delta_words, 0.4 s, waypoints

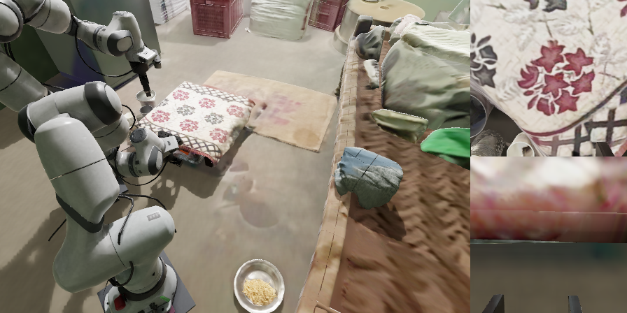R -296 957 792, 18 91 37, 90 1 -44, 48. L -426 705 1038, 1 100 0, 36 0 -93, 86. Camera 1008, 0 75 66, 100 0 0

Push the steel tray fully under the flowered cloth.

R right 8 down 34 away 36 tipnear 2 ccw 1 open 1 L right 0 tipaway 0 close 1
